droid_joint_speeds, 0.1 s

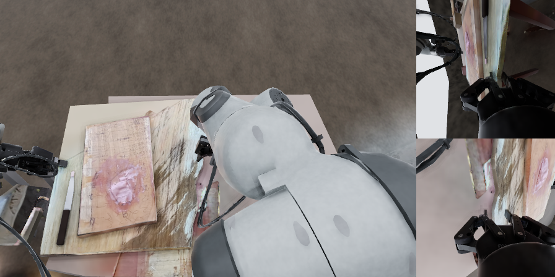R joints 44 33 -30 -117 70 138 -27, 581 -31 48, 9 45 -89, 15 87 46, 53. L joints 27 60 10 -77 -56 89 58, 590 410 11, 5 -87 -50, -3 49 -87, 30. Camera 119 -25 853, 56 -1 -83, -1 -100 0

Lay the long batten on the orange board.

[0.15, -0.31, -0.21, -0.26, -0.64, -0.08, -0.13, 0.38, 0.00, 0.00, 0.00, 0.00, 0.00, 0.00, 0.00, 1.00]
